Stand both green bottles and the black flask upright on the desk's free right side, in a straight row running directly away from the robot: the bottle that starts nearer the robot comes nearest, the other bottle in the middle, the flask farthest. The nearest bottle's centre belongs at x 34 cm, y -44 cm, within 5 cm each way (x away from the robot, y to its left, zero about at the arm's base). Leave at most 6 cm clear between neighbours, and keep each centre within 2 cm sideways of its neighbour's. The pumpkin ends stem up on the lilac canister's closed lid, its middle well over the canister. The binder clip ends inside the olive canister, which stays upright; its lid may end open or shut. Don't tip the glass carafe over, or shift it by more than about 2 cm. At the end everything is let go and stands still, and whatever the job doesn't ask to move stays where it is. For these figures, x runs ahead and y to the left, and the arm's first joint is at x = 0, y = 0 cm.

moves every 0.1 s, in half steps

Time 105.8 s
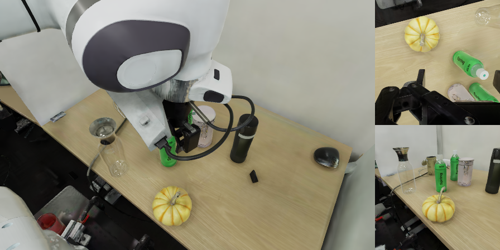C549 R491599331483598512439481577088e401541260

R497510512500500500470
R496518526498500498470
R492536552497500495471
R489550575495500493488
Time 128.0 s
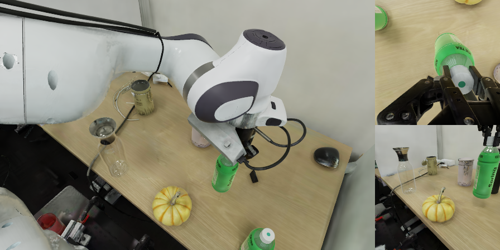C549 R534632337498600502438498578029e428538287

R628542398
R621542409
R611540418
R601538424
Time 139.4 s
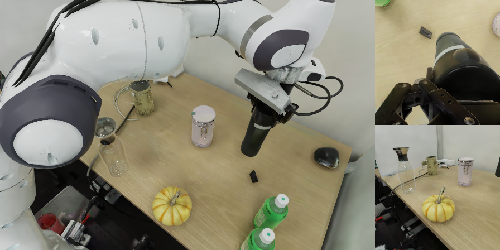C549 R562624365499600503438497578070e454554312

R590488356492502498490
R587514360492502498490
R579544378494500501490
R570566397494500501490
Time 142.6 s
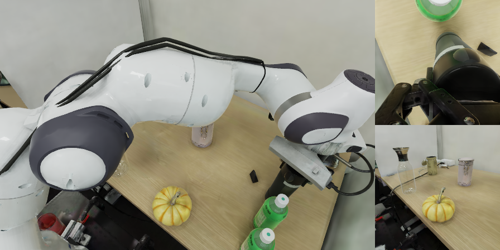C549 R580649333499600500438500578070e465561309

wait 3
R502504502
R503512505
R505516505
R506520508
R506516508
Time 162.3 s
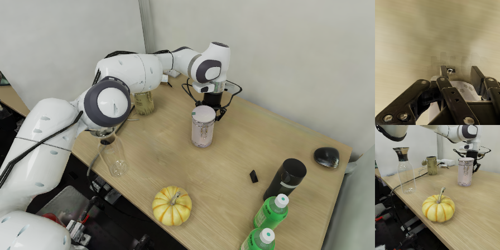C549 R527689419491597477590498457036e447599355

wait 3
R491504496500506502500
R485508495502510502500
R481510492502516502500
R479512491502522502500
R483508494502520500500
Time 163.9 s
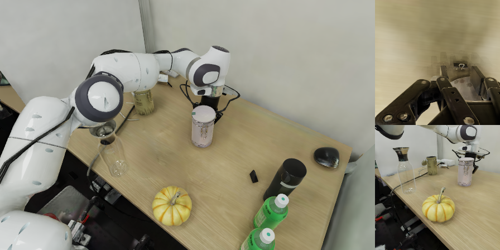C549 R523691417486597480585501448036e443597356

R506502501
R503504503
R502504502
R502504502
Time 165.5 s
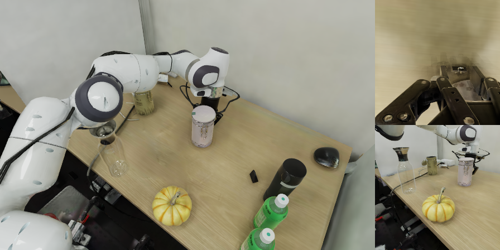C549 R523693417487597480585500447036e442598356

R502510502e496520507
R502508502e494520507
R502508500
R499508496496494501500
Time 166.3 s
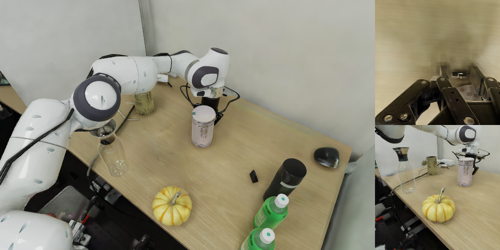C549 R524693418489598482583499445036e441600357

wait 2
R496502491498496502500
R493502486497494503500
R493500486497494503500
R493500486497496503500
R493500486497496503500
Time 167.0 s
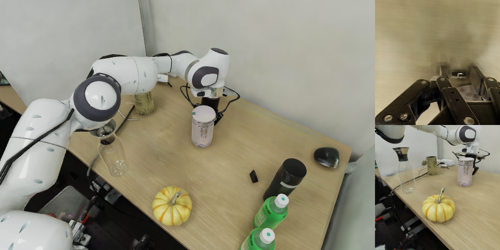C549 R524694418489598482584499445036e441600357

R493500486
R493500486
R493500486
R492500488
R494500490
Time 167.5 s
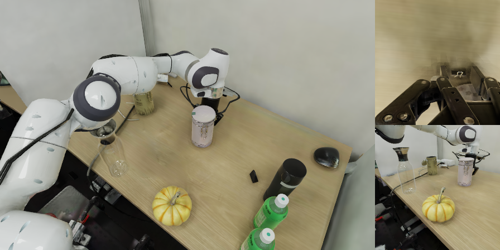C549 R524694418488598481584500446036e441600357

R494500492
R495500493
R495500495
R497500495
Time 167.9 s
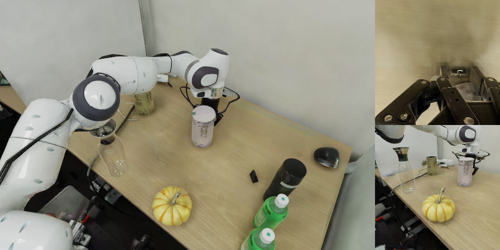C549 R523694417488597480585500447036e441600357

R497500495
R497500497
R497500497498500500465
R498500498498500500465
R498500498498500500466
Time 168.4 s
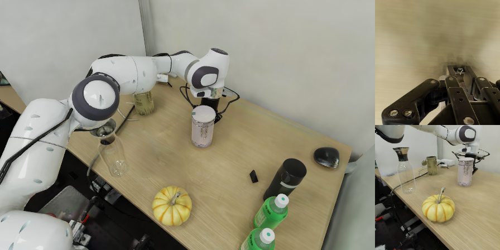C549 R523693417488597480585500447018e440600357

R500502498500500500483
R500502498500500500483
R500502498500500500483
R502492502
R505482505
R506462512502500498490
R506442518505500497490
R502412527510490494490
R494390534512482491490
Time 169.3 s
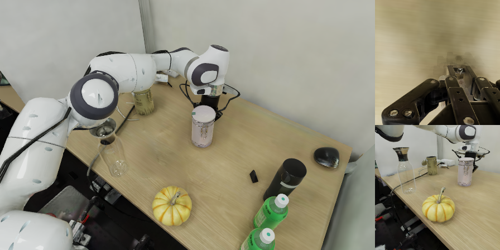C549 R523690418488598481585500448018e440598357

R477368540517468489490e436424494
R462358543519460488490e419408488
R442360546523448489490
R428364547527442490490
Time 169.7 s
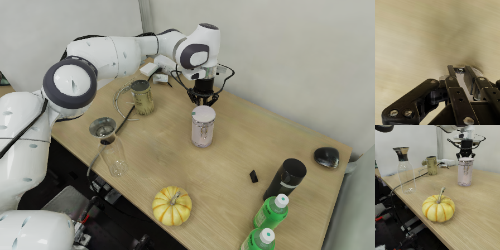C549 R517670425496599489595500468018e430586356

R416376545524436493490
R411384539523434497490
R405396538517430498490
R405404538513430499490
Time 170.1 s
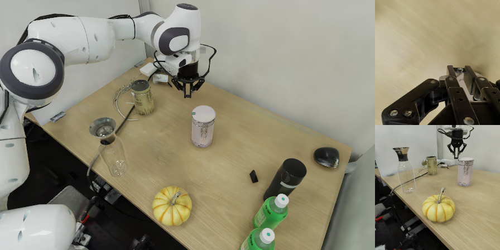C549 R502656432499600496600501503018e417573351

R400412541509430498490
R400418545507430497490
R393428548507428497490
R387434548507428497490
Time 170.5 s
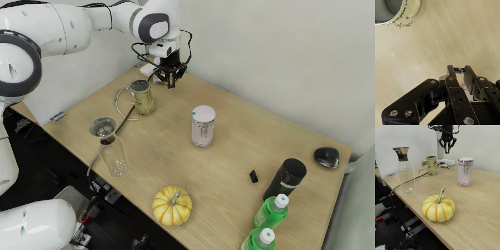C549 R485648437499600497592502539018e410566346

R378448548507430497490
R374456549507432497490
R380472549509440498490e478464462
R391484547509446498490e482470469
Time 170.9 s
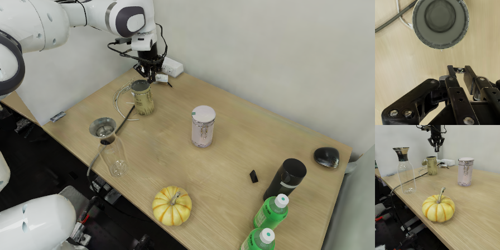C549 R464646443500600496573503568018e404563342

R413498542509458498490
R430506537509466498490
R458512532509476498490
R477516528509482498490
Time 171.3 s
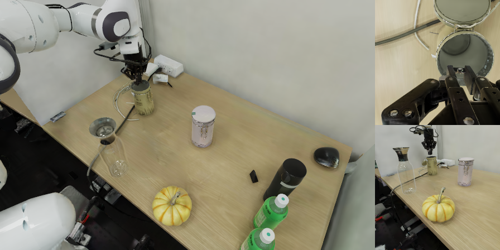C549 R451651446499600496560503580018e401562340

R497510524509490498490
R509504523509496496490
R517490524509500496490
R517482524509500496490
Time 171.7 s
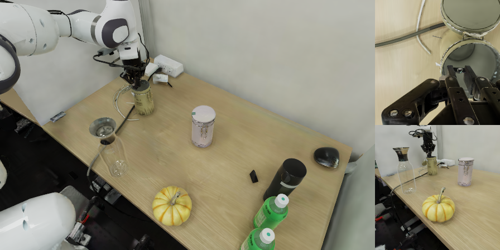C549 R449656446499600496556504582018e400562340

R517476526509502496490
R516474528509502496490
R516474528509502496490
R516474528509502496490
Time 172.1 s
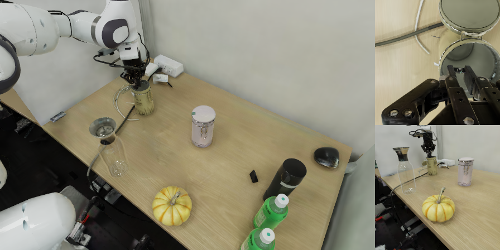C549 R449656446500600497556502583018e400562340

R513474523509502498490
R511478517
R508484510
R503492505
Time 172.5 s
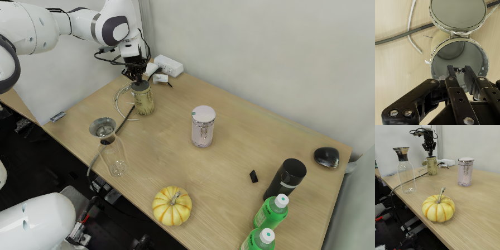C549 R451653449501600501556499583018e400562340

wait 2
R494502499
R494502499
R494502499
R494502499
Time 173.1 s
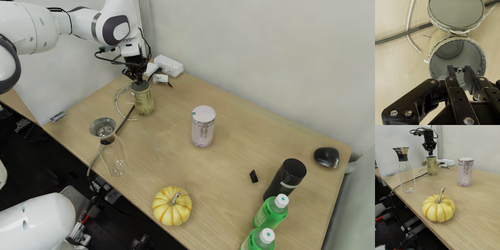C549 R451653449501600501557499582018e400562340

R496502499
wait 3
R500514500
R500530500
R502546500
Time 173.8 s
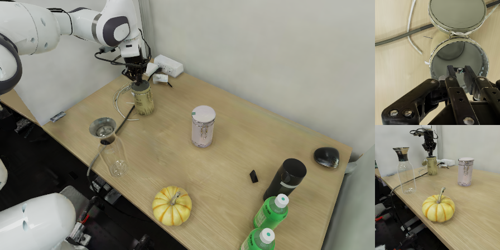C549 R451653449500600500557499582018e401562341

R504558501
R509560504
R510560509
R512550509
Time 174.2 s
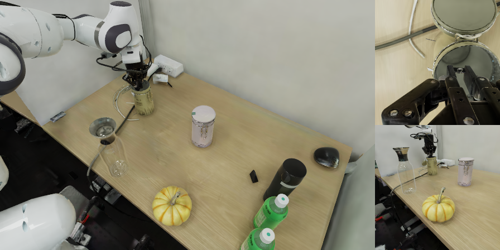C549 R450660448499600499558501581018e401563342

R512542511
R512530511503496497490
R512522511503496497490
R512516509503496497514
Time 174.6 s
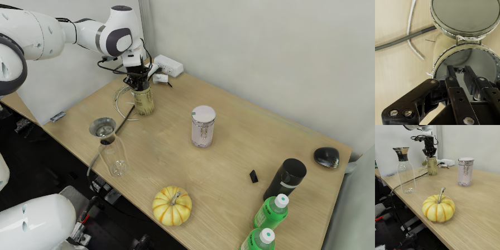C549 R450663448499600499559501581018e401564343

R512514511503496497509
R512514511503496497509
R512514511503496497500
R510514509
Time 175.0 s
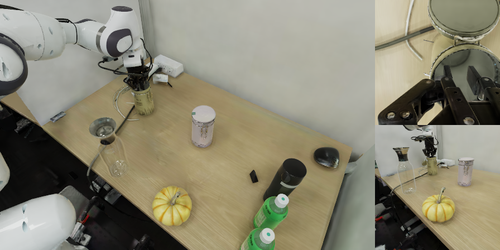C549 R451664449499600500558501582027e401565343

R509510506
R505506503
R504500501
R502494500
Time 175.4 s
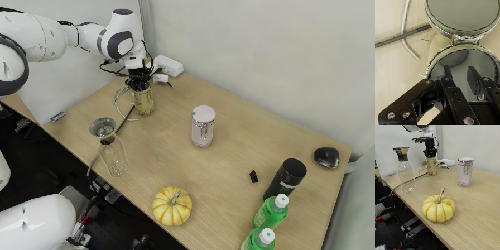C549 R452666449500600500557500582027e400566344

R500492502
R498494502
R494496501
R494498499
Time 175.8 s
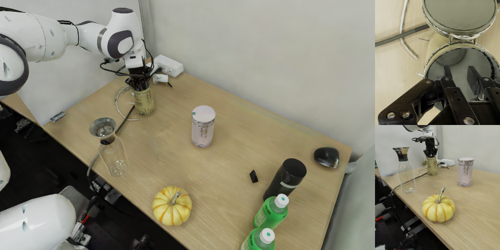C549 R452665450501600501557499582027e400566344

R495482497
R497466495
R499434496
R497406493
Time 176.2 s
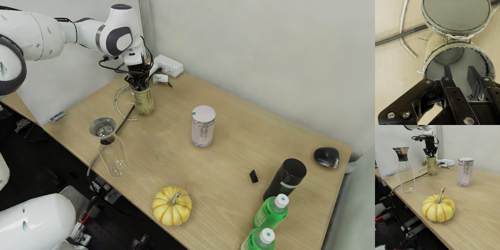C549 R452661451501600501557498582027e400565343

R501386476498496502500
R506374454498494502500
R523382409496486501524
R533394372496480501524
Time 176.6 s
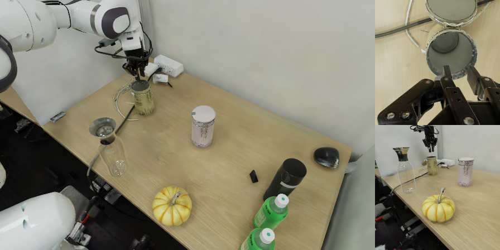C549 R455644448503600502554497584035e401559337

R540430333495472503522e567378341
R538462306497468505509e599376309
R532496296498460510500
R522516296501456513500
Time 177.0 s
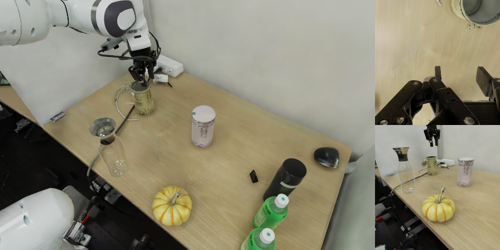C549 R467635423507600497543500590051e410546318

R512534302503450515500
R506540313507448516500
R503538322513446517500
R505532331515446516500
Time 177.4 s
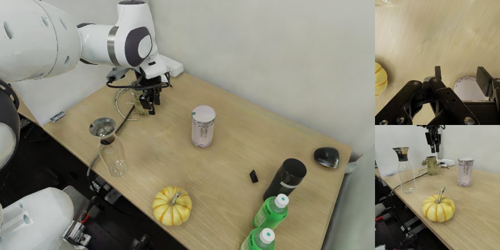C549 R475643393503600493522507597051e432540289

R514522337518446512500e596544267
R524518339517448506500e559554277
R530518341516450502500
R534518340515452497500
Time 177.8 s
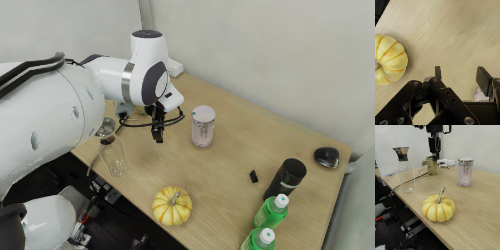C549 R480648371498600495501505600051e442544266

R531518347513456497500
R529514353513458497500
R526510368513464495500
R527510381512468494500e453570364
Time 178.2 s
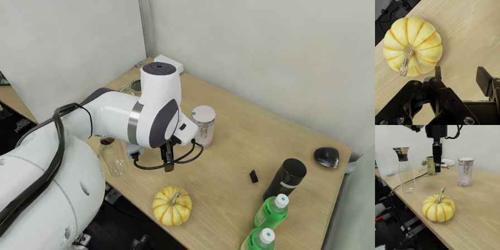C549 R487654347497600496481503598051e441552244

R523508399512474494500e450562386
R522508411508478492500
R521506427507484489500
R518504440507486489500
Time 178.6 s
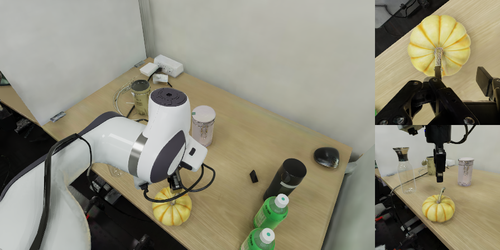C549 R491658331495600498471500596051e434558233

R512502458507490489500
R509500469505490489500
R506494483505492489500
R504488493505494489500
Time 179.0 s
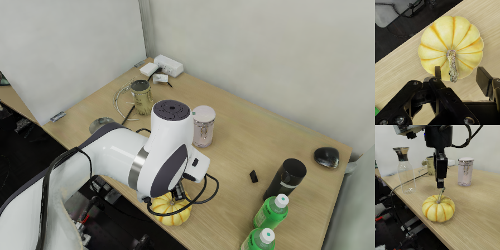C549 R492661327495600499469500595051e432559230

R505486497505494489500
R504484499505496489500
R504484499505496489500
R504484499505496489500
R504484499505496489500
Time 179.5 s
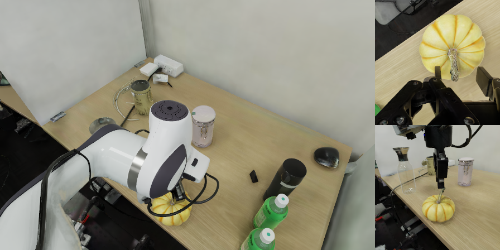C549 R493660326497600499467500594051e432560229

R500484500506498493500
R498488502505500495500
R498492502
hold
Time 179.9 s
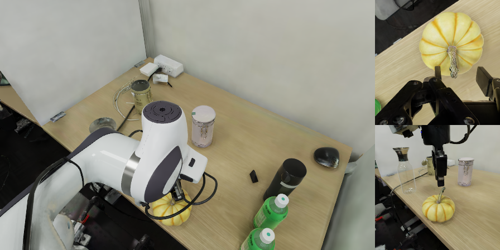C549 R492658326500600502466498594051e430563225

hold
hold
R502504500
R504502501
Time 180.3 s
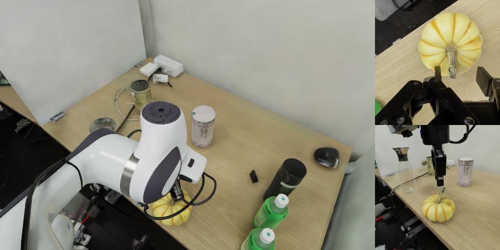C549 R492658326500600502467498594051e430564224

R504502501
R504502501
R504502501
R504502501
R504502501
R504502501
R504502501
R506500501
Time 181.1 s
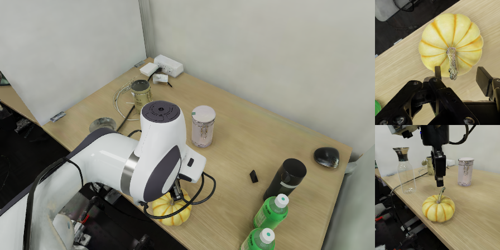C549 R492659326500600501466499594051e430563225

R506498501
R504498501
hold
hold
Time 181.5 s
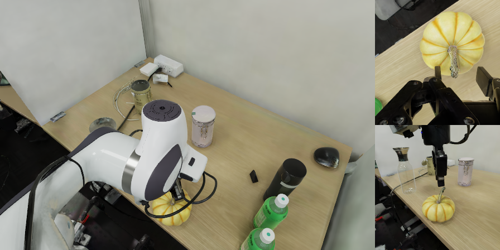C549 R493659326500600500467500594051e431563226

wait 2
R498518502
R498538502
R498560502
R498576502
R494576501
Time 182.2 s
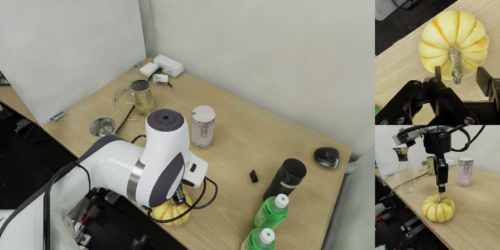C549 R493666326499600501467499594051e432562227

R493570503
R494554501
R496542501
R496530501
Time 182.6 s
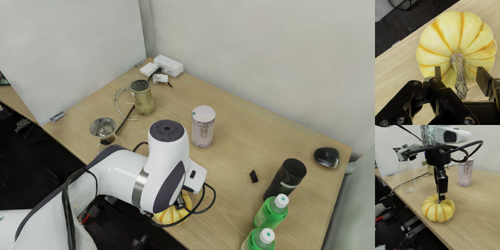C549 R493673326499600501467499594051e435560230

R496522501
R496516501
R496512501
R496510501
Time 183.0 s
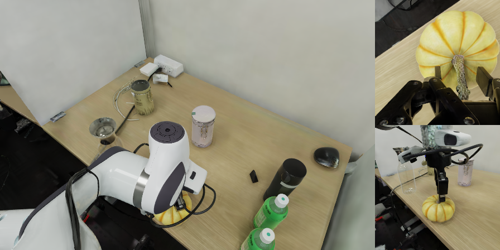C549 R493674326499600500467499594051e436560231

R495510503
R495510503
R494508501
R494506501500500500460
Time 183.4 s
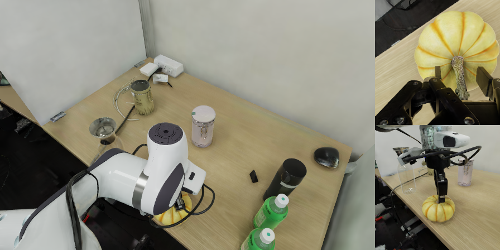C549 R493675326500600501467499594050e436560231

R498502500500500500460
R500500500500502500460
R502500498500502500468
R502500498500500500484
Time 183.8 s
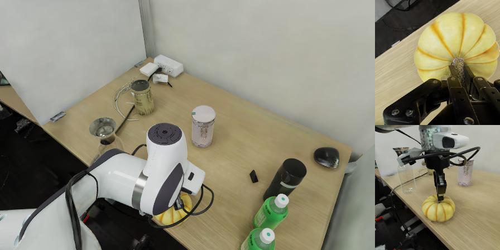C549 R492675326500600501467499594014e436560231

R500498500500500500486
R500498500500500500486
R500498500500500500486
R500498500
R500498500
R500498500
R500498500
R500482500
R500466500
R503434503
R505404507
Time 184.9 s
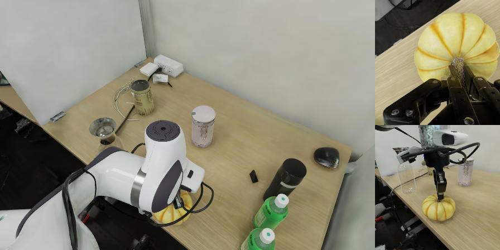C549 R493673326501600499466501594014e435559231

R513370532
R521346554505502505490
R530336583507500506490
R536336603507498506490
